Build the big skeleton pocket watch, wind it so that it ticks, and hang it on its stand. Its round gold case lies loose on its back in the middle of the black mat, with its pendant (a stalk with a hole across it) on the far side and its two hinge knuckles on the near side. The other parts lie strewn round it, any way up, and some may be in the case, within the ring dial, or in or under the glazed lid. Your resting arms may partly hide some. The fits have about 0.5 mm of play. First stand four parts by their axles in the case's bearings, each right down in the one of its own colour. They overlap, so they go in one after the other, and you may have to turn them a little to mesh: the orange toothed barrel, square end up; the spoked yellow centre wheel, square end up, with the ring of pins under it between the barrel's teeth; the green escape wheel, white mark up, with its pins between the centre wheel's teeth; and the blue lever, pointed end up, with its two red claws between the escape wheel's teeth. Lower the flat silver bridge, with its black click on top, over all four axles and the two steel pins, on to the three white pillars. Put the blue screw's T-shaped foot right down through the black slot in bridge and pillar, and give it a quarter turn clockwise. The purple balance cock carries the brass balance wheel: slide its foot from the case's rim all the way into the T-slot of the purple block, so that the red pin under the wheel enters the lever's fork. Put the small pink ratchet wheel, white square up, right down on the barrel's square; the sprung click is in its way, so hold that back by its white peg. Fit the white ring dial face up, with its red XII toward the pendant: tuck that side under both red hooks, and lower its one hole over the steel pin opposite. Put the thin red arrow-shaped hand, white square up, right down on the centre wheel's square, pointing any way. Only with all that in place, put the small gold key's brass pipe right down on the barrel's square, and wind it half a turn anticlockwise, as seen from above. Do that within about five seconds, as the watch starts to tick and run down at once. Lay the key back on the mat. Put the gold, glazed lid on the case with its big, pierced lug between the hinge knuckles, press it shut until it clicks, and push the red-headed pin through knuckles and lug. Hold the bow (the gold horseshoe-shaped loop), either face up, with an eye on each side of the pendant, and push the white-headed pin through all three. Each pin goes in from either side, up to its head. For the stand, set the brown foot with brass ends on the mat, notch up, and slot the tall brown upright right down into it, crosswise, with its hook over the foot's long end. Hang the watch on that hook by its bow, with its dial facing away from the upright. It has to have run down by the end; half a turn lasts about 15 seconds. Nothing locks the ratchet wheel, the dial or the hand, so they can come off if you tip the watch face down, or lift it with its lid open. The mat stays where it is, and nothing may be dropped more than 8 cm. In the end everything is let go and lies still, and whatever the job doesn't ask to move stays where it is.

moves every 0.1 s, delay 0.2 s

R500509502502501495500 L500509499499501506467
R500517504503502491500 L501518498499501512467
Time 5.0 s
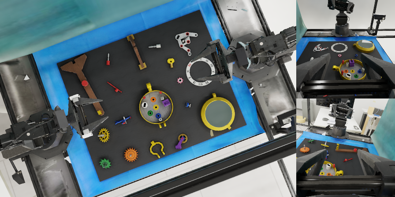C586 R540763294407501464464480591057 L462767261594506534534498406057

R503531510505505482500 L503531493504505524480
R506540514506507476500 L506537489509510532500
R515544517506508470500 L508535485516516535500
R524540516505509467500 L509530484519520534500
R531525507501505473500 L510523482519523530500
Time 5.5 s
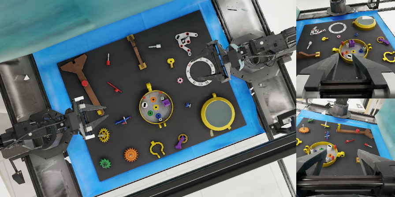C586 R542777297409528468463483591057 L463780258590534528525512404025

R535510495495500480500 L510518482520525528500
R528509493493499489500 L511514481520528525500
R521517495494499493500 L511512481521530524500
R510511498497499497500 L512510481520532521500
R502501499498500500500 L513508481520533519500
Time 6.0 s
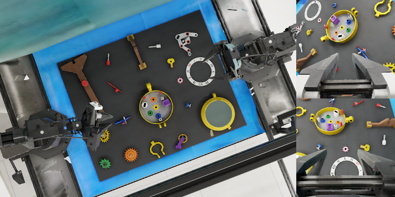C586 R555789299423557471462497593057 L467792250572568513474544414025

R499497500 L513507481519534517500
R499497500 L513506480518535516500
R499498500 L513506479517537515500
R499498500 L513506479516537515500
L512507478514538514500
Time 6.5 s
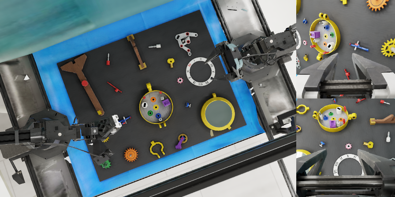C586 R557790299424557469462499592057 L472798240550587502419547464025

L512507478514538513500
L512507478512539511500
L512508477512540511500
L512509476510540511500
R499498500 L512510475509541511500
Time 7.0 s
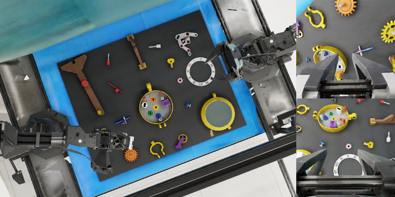C586 R557790299424557469462499592057 L476804231528596497408528529025

L511511475508541510500
L510512474507541510500
R499498500 L509514474506541509500
L508516475505540509500
L506515481503531507500
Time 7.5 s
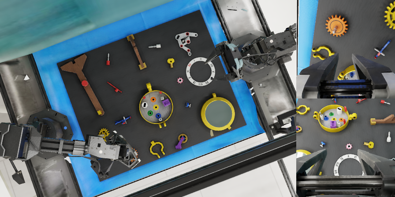C586 R557790298424557469462500592057 L480811221511599497438509578025

L505513486502522505500
L501507494501511502500
L498501498500505501500
L498497499
L498497500
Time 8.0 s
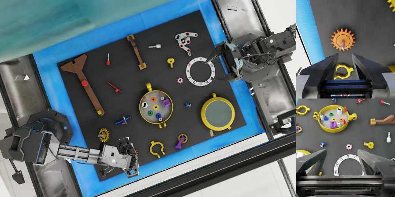C586 R557790298424556469462500592057 L482820214500600499471501596025

L498497500
L498496500
L498496500
L498496500
L498496500
L499496500
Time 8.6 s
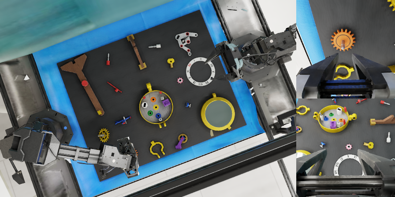C586 R557790298424556469462500592057 L482820214500600499471500596025

L499496500
L500497500
hold
hold
hold
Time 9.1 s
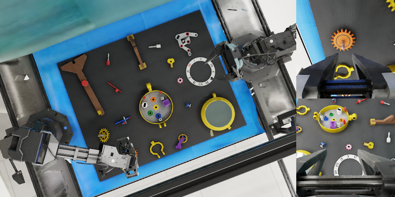C586 R557790298424556469462500592057 L481819214500600499472501596025

L497511498501500501500
L493523497
L494530496
L497531498
L499526500
L500521501
L502512500500500500500
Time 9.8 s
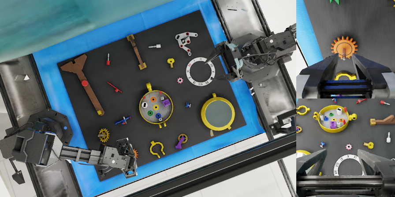C586 R557790298424556469462500592057 L480828213500600500473500596025

L504506500
L503504500
L502504500
L502503499
L502503499
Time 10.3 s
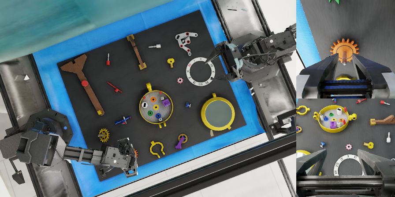C586 R557790298424556469462500592057 L480830213500600499473501596025

L502503499
L503501500
L502501500
hold
hold
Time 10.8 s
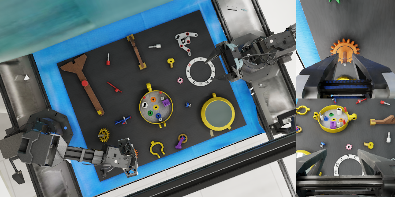C586 R557790298424556469462500592057 L481830213500600500473500596025

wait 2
L500500500500500500475
L500500500500500500475
L500500500500500500489
L500500500500500500493
L500500500500500500493
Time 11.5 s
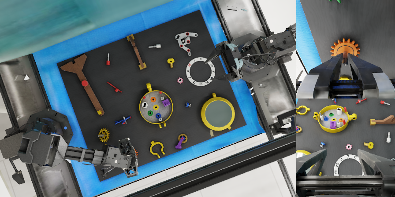C586 R557790298424556469462500592057 L481831213500600500473500596007

L500500500500500500493
L500494500500500499493
L500488500500500498493
L500485500
L500483500499500497493
L501487500
L501491500
L500495500
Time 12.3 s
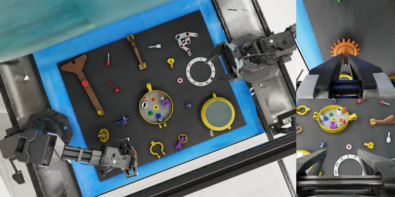C586 R557790298424556469462500592057 L481827213501600499473501596007

L499495500
L499495500
L500497500
hold
hold
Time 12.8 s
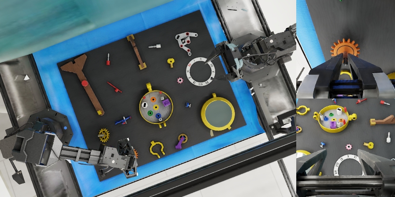C586 R557790298424556469462500592057 L481826213503600499473502596007

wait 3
L508492506500495500493
L516484510500490499493
L530479528500479499493
L539481543500470499493
L541487558500464500493
L540492564500462501493
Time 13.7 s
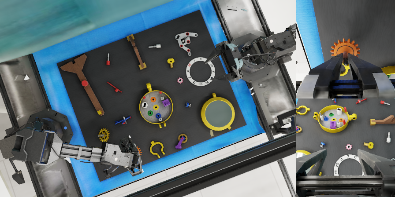C586 R557790298424556469462500592057 L489819220504600499453502588007

L536495569500461501493
L532498571499461501493
L526502573499462501493
L521505574500463501493
L515508565500468501493
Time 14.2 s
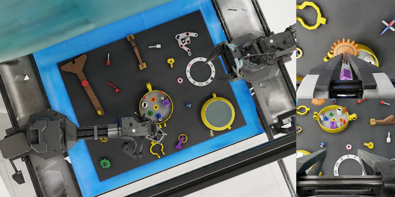C586 R557790298424556469462500592057 L503817250502600500411502546007

L510510557500473500493
L507512539500482500493
L504513527500488500493
L501511512500494501493
L500507505
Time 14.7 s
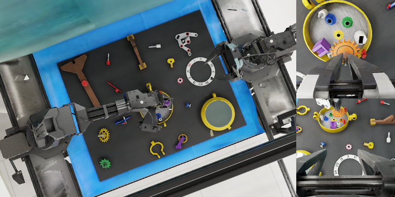C586 R557790298424556469462500592057 L505821271500600500401500510007

L501504503
L501503502
L500503503
L501502503
L500503502
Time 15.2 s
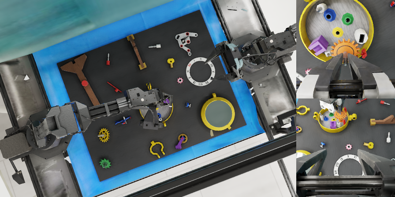C586 R557790298424556469462500592057 L505822272500600500400500509007

L500503503
L500502503
hold
hold
hold
hold
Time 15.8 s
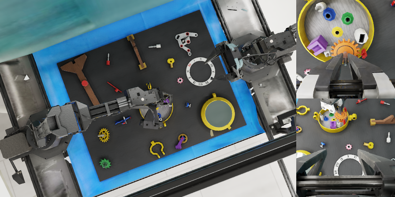C586 R557790298424556469462500592057 L505823272499600500400499508007

hold
L499505500
L497511499500501500493
L496515499
L495515499
L499508499500501500493
L501503500
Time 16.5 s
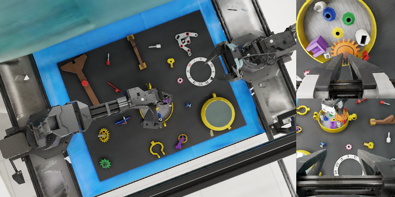C586 R557790298424556469462500592057 L505826273501600501400501508007

hold
hold
hold
hold
hold
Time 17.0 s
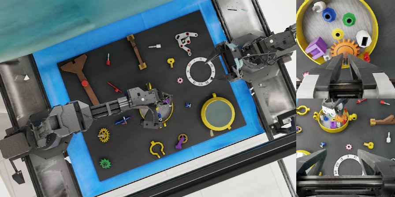C586 R557790298424556469462500592057 L505827273501600501400500508007

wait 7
L499501500
L499503500
L499504500
L498505499499500501493
L497506499
L496507499
L498506500
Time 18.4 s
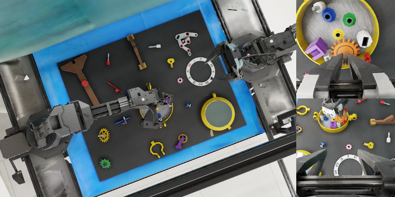C586 R557790298424556469462500592057 L506828273501600500400501509007

L499508499
L499507500
L499504500
hold
hold
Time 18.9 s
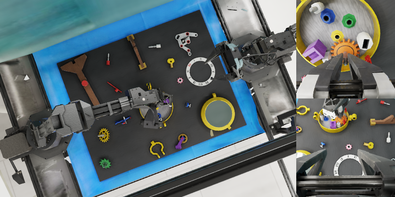C586 R557790298424556469462500592057 L506830273500600500400500509007

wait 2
L499501500500500500514
L499501500500500500514
L499501500500500500511
L498501500
L499501499
L498501500
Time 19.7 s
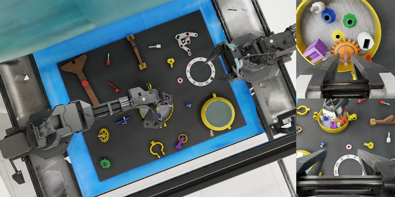C586 R557790298424556469462500592057 L506830273501600500400501509020

hold
L499490500501500499500
L500480499
L494469493501494497500
L489462487501489496500
L478457473501475495500
L468455461500465494500
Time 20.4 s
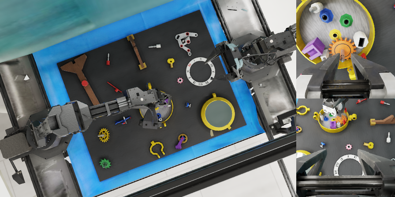C586 R557790298424556469462500592057 L503824272501600500400501502020

L461459454499460492500
L456467454498459491500
L451478458497458491500
L448485460496458492500
L446494463494458492500
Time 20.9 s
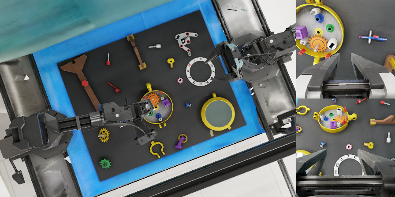C586 R557790298424556469462500592057 L487810256509600501416508447020

L444501466493459492500
L443511471492459493500
L443517473491459493500
L449523479490462494500
L454527482490466494500
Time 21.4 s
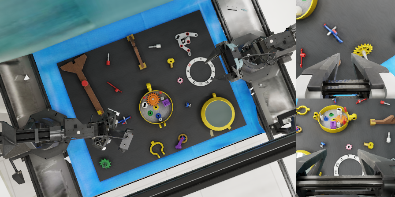C586 R557790298424556469462500592057 L459810240521598501478505403020

L468526488493477496500
L480523492496486498500
L494513496498494499500
L502504498
L504500499
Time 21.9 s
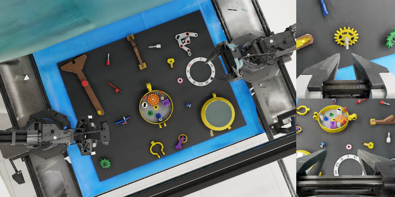C586 R557790298424556469462500592057 L446818235527596499513495401020

L503501499
L503500499
L503500499
L503500499
L504500499
L504500499
L503500499
L502499500
